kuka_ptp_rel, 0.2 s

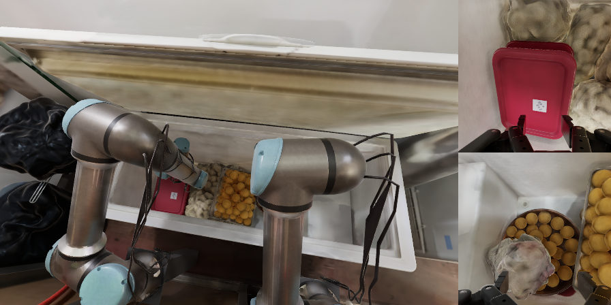R joints 97 -35 112 -157 -104 6, 473 -161 386, -14 -25 -96, -7 97 -24, 87. L joints 73 -33 118 -152 -79 -204, 419 363 360, -31 29 -90, 4 -95 -32, 50. Camera 182 -47 1456, 36 12 -92, 15 -99 -7

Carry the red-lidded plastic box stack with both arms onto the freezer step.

R: PTP_REL {A1 -1.31, A2 -2.10, A3 1.86, A4 -0.53, A5 2.71, A6 -1.03}
R: GRIP(87.6)
L: PTP_REL {A1 -2.34, A2 1.34, A3 -0.76, A4 1.49, A5 1.07, A6 -3.81}
L: GRIP(49.8)
